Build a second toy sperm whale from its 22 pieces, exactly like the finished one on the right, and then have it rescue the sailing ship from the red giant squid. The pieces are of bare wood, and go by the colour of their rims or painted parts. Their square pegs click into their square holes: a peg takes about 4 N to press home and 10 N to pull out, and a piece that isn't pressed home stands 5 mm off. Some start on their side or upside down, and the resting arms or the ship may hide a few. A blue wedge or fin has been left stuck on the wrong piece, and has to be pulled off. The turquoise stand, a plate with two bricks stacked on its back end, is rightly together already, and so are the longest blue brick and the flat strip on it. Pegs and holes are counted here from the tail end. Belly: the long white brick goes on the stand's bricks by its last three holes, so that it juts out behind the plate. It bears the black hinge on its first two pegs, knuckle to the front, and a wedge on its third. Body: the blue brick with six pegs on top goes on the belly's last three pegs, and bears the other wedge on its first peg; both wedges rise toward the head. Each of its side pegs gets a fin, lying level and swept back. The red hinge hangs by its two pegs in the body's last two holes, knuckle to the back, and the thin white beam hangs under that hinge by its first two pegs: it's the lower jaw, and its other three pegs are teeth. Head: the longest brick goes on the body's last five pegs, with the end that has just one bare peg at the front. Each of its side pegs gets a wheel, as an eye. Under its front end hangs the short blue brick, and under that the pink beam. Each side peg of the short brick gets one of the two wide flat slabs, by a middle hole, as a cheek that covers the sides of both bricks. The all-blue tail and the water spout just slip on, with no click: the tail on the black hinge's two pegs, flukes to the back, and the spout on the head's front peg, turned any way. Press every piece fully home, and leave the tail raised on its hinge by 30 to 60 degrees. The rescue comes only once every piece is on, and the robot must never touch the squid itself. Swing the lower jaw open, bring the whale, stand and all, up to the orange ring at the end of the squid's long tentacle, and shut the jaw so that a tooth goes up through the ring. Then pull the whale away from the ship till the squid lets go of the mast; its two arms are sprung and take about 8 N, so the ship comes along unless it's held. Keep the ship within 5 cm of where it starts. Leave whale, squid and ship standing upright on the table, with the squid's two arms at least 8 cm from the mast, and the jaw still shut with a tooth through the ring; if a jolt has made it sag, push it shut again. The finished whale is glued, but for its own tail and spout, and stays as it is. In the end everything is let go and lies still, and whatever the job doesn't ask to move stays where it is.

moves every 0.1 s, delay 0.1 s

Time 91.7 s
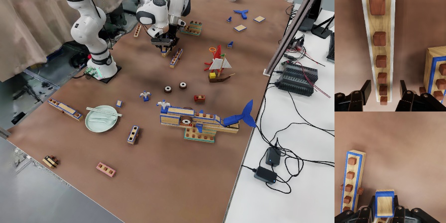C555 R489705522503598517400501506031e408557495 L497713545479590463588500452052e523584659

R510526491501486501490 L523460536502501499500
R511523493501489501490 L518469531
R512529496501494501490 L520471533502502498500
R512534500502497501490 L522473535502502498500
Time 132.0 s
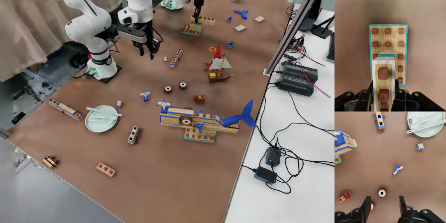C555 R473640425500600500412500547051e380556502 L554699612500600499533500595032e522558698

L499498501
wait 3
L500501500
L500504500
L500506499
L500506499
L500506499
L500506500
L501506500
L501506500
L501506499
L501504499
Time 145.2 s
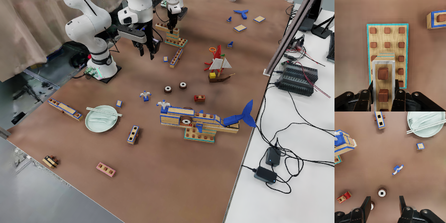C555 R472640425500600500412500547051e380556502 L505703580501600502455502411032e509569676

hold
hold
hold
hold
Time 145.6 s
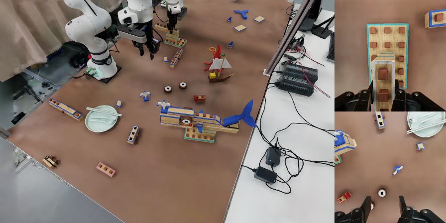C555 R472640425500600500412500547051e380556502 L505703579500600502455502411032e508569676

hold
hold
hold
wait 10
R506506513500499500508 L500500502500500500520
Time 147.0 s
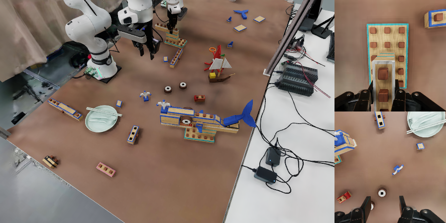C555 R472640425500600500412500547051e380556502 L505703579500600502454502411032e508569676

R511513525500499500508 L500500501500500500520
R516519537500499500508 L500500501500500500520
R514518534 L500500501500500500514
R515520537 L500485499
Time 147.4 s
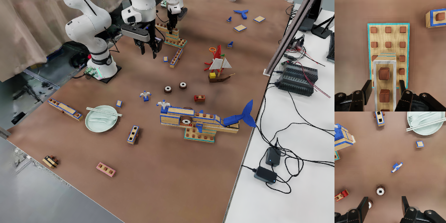C555 R476643433497600499411498545059e381556503 L505704580500600502455502411052e508568677

R516521538501500496500 L500470498
R517523543502500496500 L500457498
R513519536501500496500 L500461500
R513519538501501496500 L506461505501498500500
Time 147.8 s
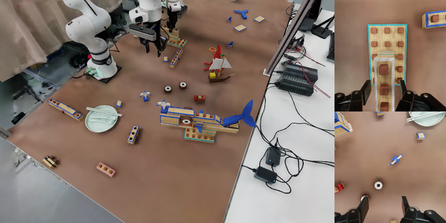C555 R480648441496600499410497544059e381556503 L504697579499600500455500411052e509566680

R514519540501501496500 L512465509501497499500
R516521545501501496500 L516466513502496499500
R512517536501501496500 L514474513502496498500
R512518537501501496500 L519477520502494498500
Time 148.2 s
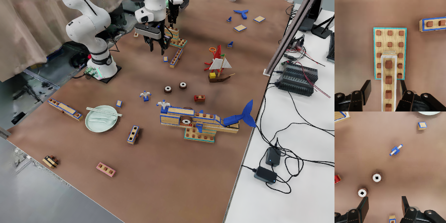C555 R484653453497600499409497542059e381556504 L507687581498600500457499410052e511563686

R513519538501501496500 L524480526502492498500
R515522542502501496500 L531481532502490498500
R512519535502501496500 L527483527501491497500
R513520536502501497500 L528481528501491497500
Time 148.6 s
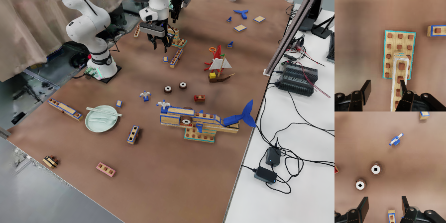C555 R488657463498600498409499541059e381556505 L514683588497600500464499407052e513560693

R515522537502501497500 L529480530501491497500
R518525542502501497500 L532479532502490497500
R515521535502502497500 L527482527502492497500
R514522536502502498500 L528481528501491497500
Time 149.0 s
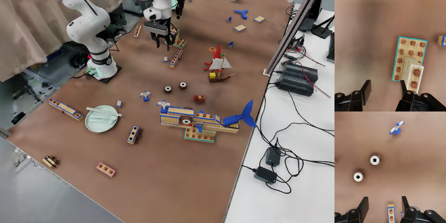C555 R492662472498600497409499540059e383556505 L521679595497600501472500404052e516557701

R515522537503502498500 L528480529501490497500
R517524542503501497500 L532479532501489497500
R514520534503501497500 L526481526501492497500
R514521535503501498500 L528480527501492497500
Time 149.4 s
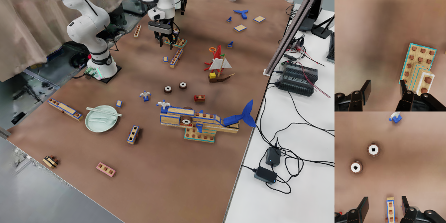C555 R496667482499600497408500539059e386556504 L527675602497600500480500402052e518556709

R514522537503502498500 L529480529501491496500
R517524542503502498500 L532479532502489496500
R515519535503502498500 L527481526501491497500
R516519536503501498500 L528480527501491497500
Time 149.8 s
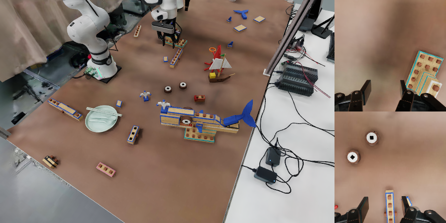C555 R499673492499600498408500539059e391555502 L534671609497600500488500401052e520555717

R518519536503501499500 L530479528501490497500
R520521540 L533478532501489496500
R516517533 L527481526501491496500
R518516534501500499500 L519485518501494497500
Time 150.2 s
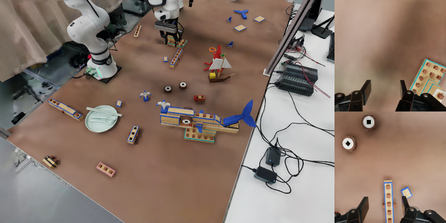C555 R503678503499600499408500539059e396555500 L541667616497600500496500400052e521555724

R519515535 L511489511501497497500
R521515540 L507493506502498496500
R517513533 L507494504502498496500
R518512535 L507494504502498496500
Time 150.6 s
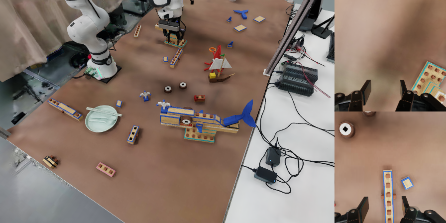C555 R507681513500600499407500538059e403556497 L542667617497600500497500400052e521555727

R519512537502500499500 L507494503502498496500
R521513542 L505494502501499497500
R517511535 L503493500
R516517535 L502494499
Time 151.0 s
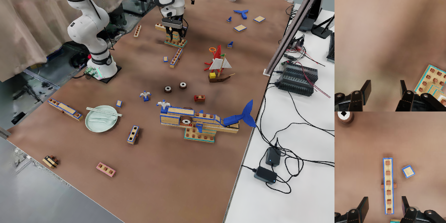C555 R511683523500600499407501537059e411557494 L543666618499600501498501400052e521555727

R517523535502500500500 L501496498
R517527537 L501498498
R514525533
R513524530
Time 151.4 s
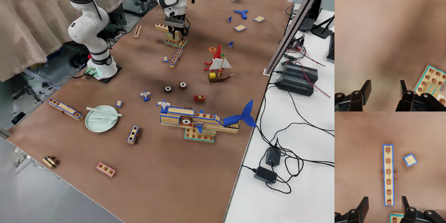C555 R514688531500600498407501536059e419560491 L543665618500600501498501400052e521555728

R512521524502500500500
R511519520
R510517518
R508514516
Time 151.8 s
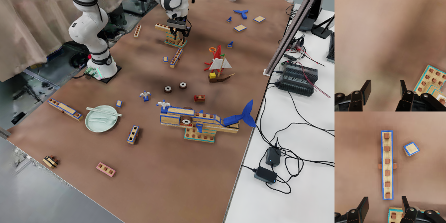C555 R517693536499600500407500536059e427563489 L543665618500600501498501400052e521555728

R507512514
R506510512
R505510511
R505510511
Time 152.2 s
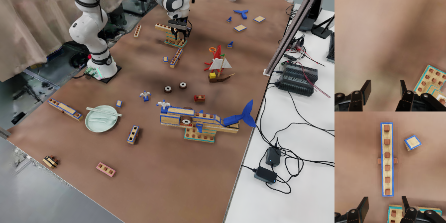C555 R518696539499600500407499536059e431566488 L543665618500600501498501400052e521555728

R505510511
R504508509
R503506507
R502505505
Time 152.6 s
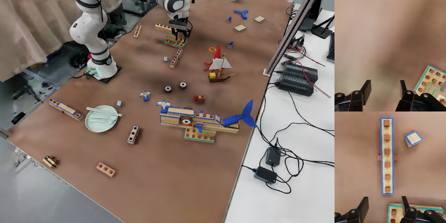C555 R519698541499600500407499536059e433567488 L543665618500600501498501400052e521555728

R502504504
R501503503
R500502502
hold
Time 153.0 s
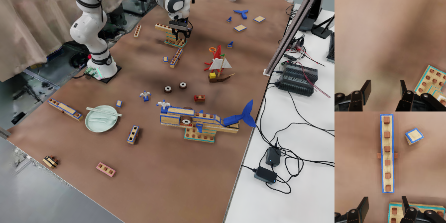C555 R520698542500600500407500536059e434567489 L543665618500600501498501400052e521555727

hold
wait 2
R497514496
R495529493
R493541491
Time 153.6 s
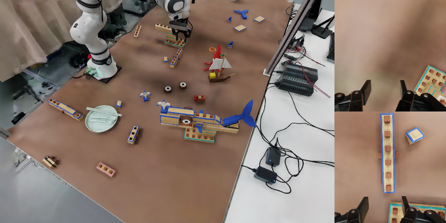C555 R520702541501600500407501536059e436569488 L543665618500600501498501400052e521555727

R492536493
R493534496
R495529498
R496524499e509507509
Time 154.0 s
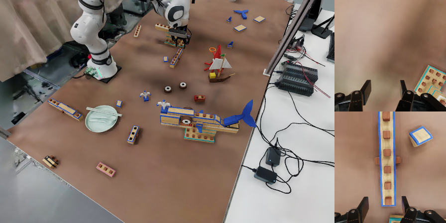C555 R519713539500600500407500536059e441572488 L543665618500600501498501400052e521555727

R496521500e507506511
R497517500
R496513501
R497510500
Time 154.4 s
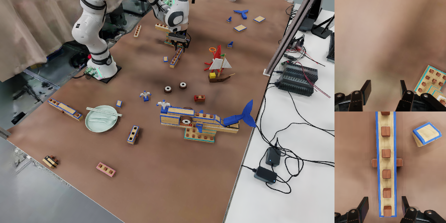C555 R519718539500600500407501536059e443574490 L543665618500600501498501400052e521555727

R498507499
R499507499e500501508
R499507499e500501510
R499507501
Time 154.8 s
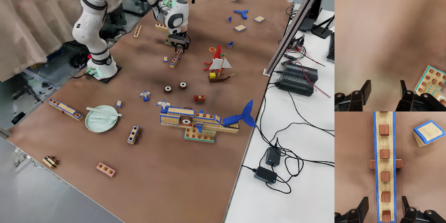C555 R519721538501600499407501536059e445576492 L544665618500600501498501400052e521555727

R497505503
R497504503
R498502502
R498500501
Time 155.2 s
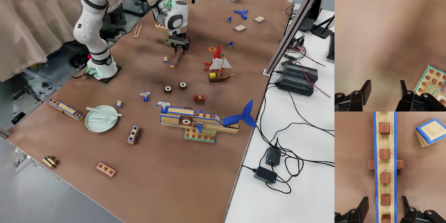C555 R518723539501600499407502535059e445576493 L544665618500600501498501400052e521555727

R498499501
R498498502
R498498502
R499498501
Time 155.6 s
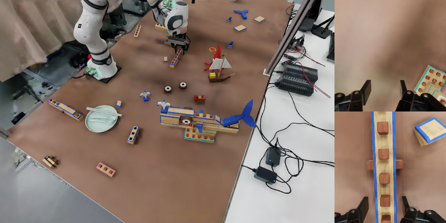C555 R518723539500600500407500537059e445576493 L544665618500600501498501400052e521555727

hold
hold
hold
hold
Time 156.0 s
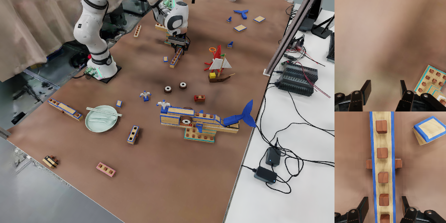C555 R518723539500600500407500537059e445576493 L544665618500600501498501400052e521555727

hold
hold
hold
hold
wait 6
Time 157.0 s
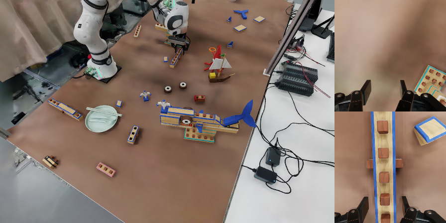C555 R518723539500600500407500536059e445576493 L544665618500600501498501400052e521555727

hold
R498501499
R498501499
R498501499499500500460
R498501500499500500460
R498501500499500500460
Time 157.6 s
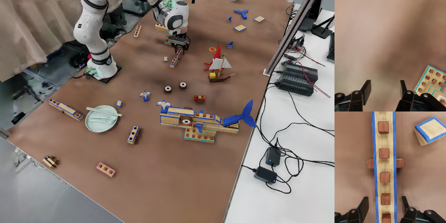C555 R518722539500600500407500536037e445576493 L544665618500600501498501400052e521555727

R498501500499500500460
R498500499500500500468
R498500499500500500468
R498500499500500500468
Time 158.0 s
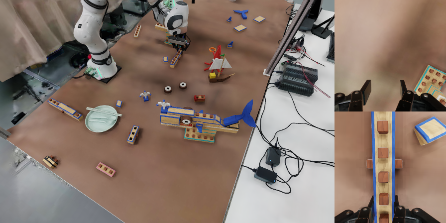C555 R518723539500600500407500536032e445576493 L543665618500600501498501400052e521555727

hold
hold
hold
hold
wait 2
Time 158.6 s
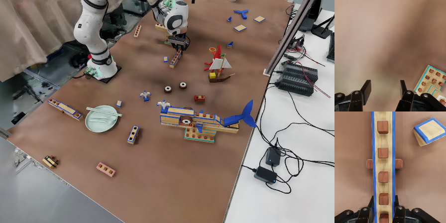C555 R518723539500600500407500536032e445575493 L543665618500600501498501400052e521555727

R501478498
R502455497
R505439484500505500490
R508429470500508500490
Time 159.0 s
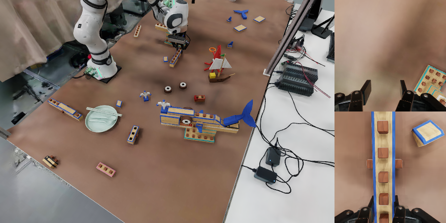C555 R519716538500600500407500538032e440572492 L543665618500600501498501400052e521555727

R510430457500510500490
R511436450500512500490
R511442448500513500490
R512445450501513500490
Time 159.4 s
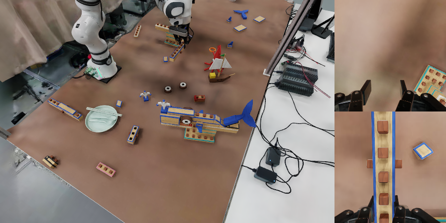C555 R523695522501600498414502551032e428564490 L543665618500600501498501400052e521555727

R512457454502512500490
R514467457502512500490
R516475459502511500490
R518484459502511501490
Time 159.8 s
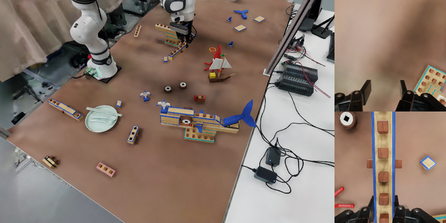C555 R525686507501600498421502562032e422561488 L543665618500600501498501400052e521555727

R520489459502512501490
R522492458503513501490
R519495472503510500490
R521497472503510500490
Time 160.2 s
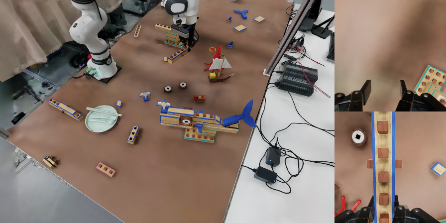C555 R528684494501600497428503570032e421561486 L543665618500600501498501400052e521555727

R522499470503511501490
R525499464503513501490
R524500473503510501490
R525502470503511501490
